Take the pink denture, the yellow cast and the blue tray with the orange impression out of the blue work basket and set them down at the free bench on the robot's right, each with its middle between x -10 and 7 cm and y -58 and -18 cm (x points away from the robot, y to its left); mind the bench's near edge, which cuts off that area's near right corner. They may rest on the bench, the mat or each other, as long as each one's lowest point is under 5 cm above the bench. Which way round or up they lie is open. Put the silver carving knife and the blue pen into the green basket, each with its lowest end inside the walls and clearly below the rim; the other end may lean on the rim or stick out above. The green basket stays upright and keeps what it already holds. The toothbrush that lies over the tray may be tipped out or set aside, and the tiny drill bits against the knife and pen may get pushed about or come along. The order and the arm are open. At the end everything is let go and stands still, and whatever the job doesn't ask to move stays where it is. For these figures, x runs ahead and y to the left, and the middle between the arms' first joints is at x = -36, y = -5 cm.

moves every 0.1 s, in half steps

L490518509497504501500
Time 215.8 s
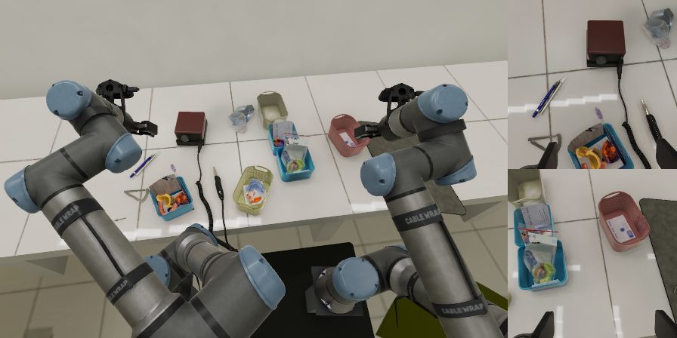C557 R590663379500589546600500500087 L411663379502588547600497501087

L479536518493508502500
L455576537485516506490
L437610554478524507490
L418644571471532509481
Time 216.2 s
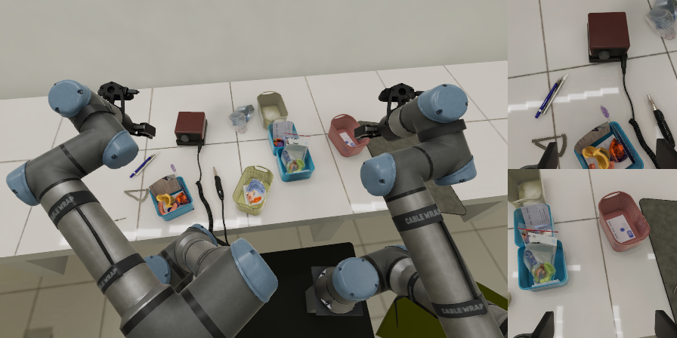C557 R590663379500589546600500500087 L406670383503590542600499496082

L404668583467538510481
L395684591464540511482
L391694596462542512483
L388700597462544512483
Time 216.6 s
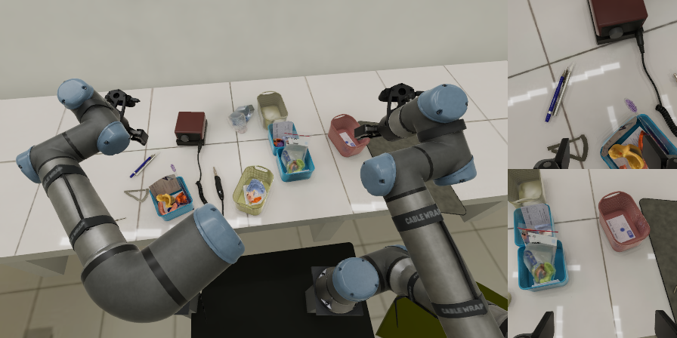C557 R590663379500589546600500500087 L394691394504596528598502479064

L388700597462544512483
L386700598462544512483
L386700598462544512483
L400694586464540511486
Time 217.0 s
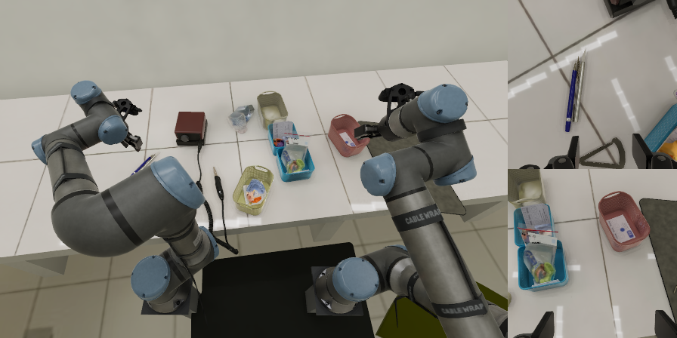C557 R590663379500589546600500500087 L380715406503599512592502462047

L413688574469536510487
L437668554478526507494
L457650538486516504495
L475616523493508502500
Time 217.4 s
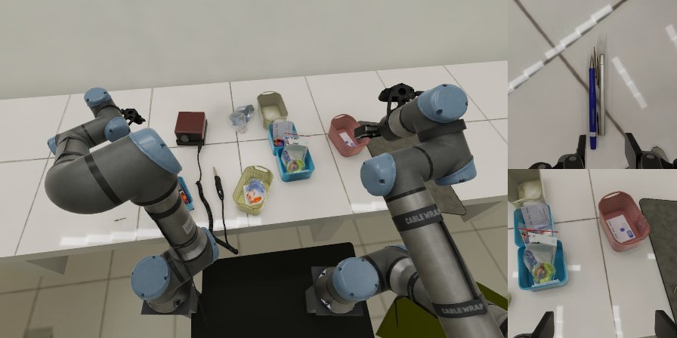C557 R590663379500589546600500500087 L371736413500600501587500451038

L487586513
L494558504
L497534501
L500520500
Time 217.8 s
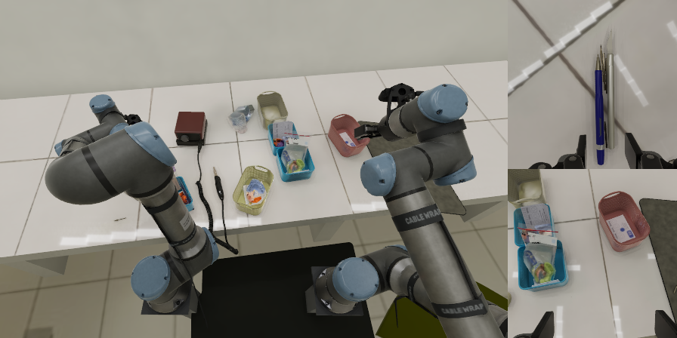C557 R590663379500589546600500500087 L370744414500600500587500450038

L500510500
L500506500
hold
hold
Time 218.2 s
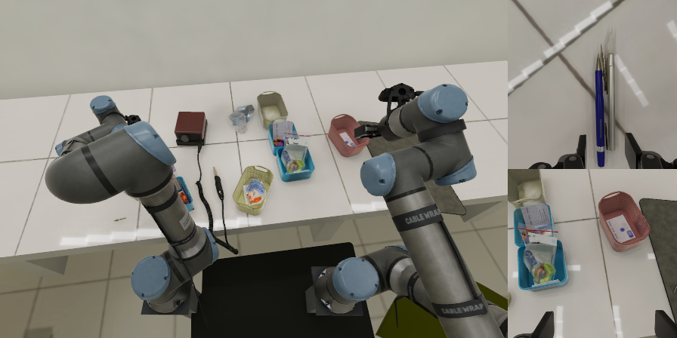C557 R590663379500589546600500500087 L370745414500600500587500450038

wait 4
L506514506
L513530513
L521550520
L526566524500498500500
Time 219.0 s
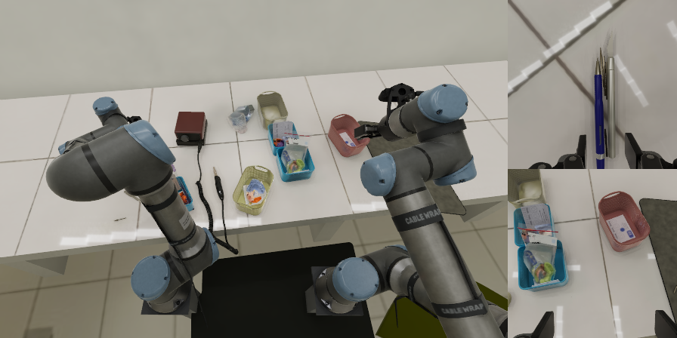C557 R590663379500589546600500500087 L371748415500600500587500450038

L523574520
L516576516
L509566510
L506554506
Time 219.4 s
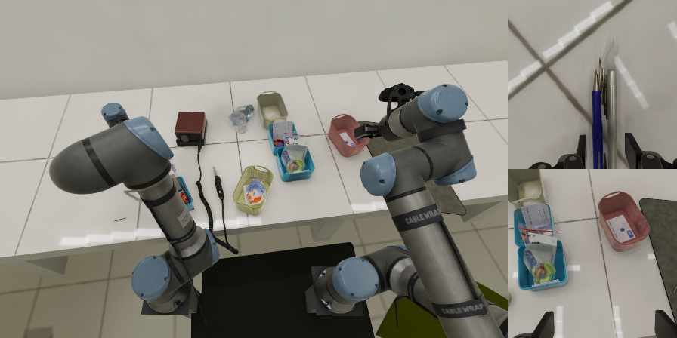C557 R590663379500589546600500500087 L373757417500600500587500451038

L503542503
L502532501
L502522501
L500514500
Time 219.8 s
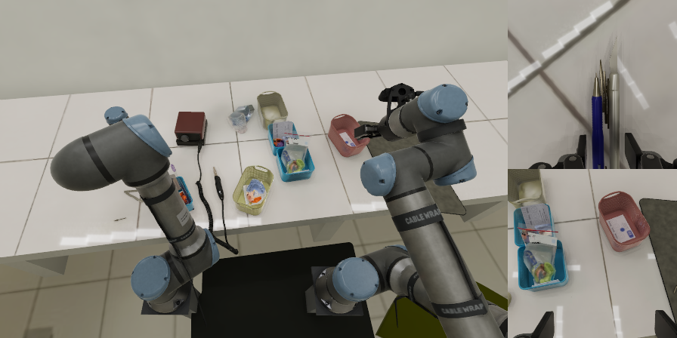C557 R590663379500589546600500500087 L374761418500600500587500451038

L500508500
hold
hold
hold
hold
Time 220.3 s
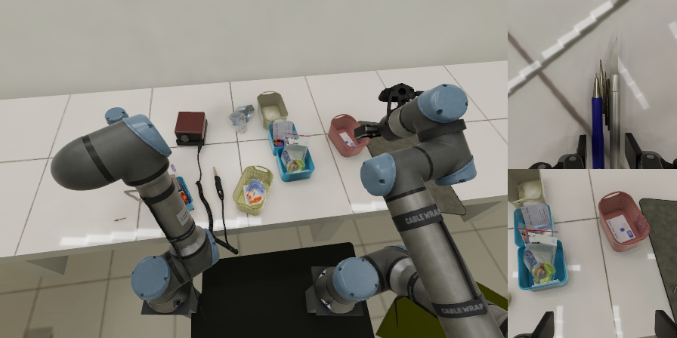C557 R590663379500589546600500500087 L374762418500600500587500451038

L500500500500500500462
L500498500500500500462
L500498500500500500462
hold
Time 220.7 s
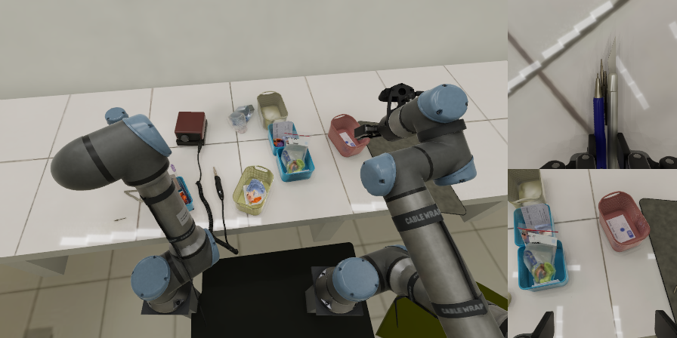C557 R590663379500589546600500500087 L374762418500600500587500451020

L500500500500500500478
L500498500500500500481
L500480500500500500481
L500462500500500500481
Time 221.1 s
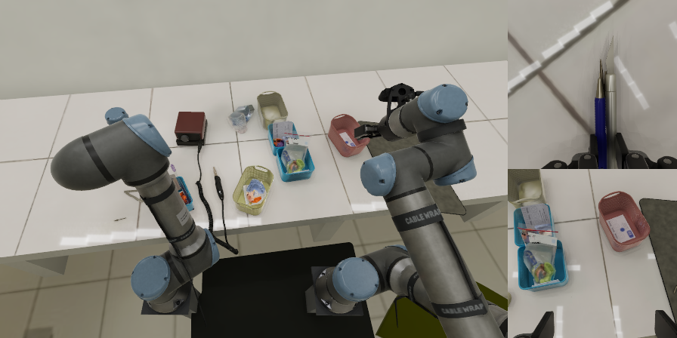C557 R590663379500589546600500500087 L374762417500600500587500451019

L500420500
L499382502
L504346501
L506320500
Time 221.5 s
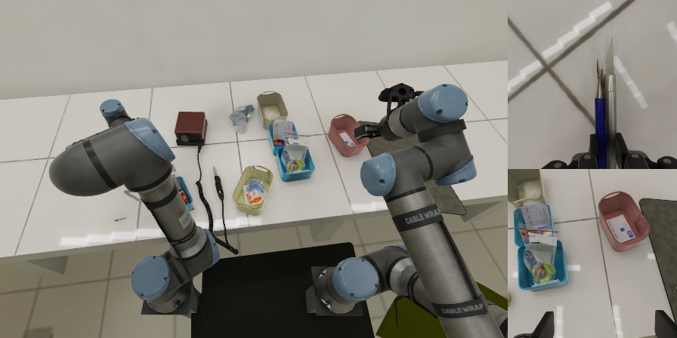C557 R590663379500589546600500500087 L374750417501600500587499451019

L539328490
L570344480502496501490
L622388464
L662426452504494499490
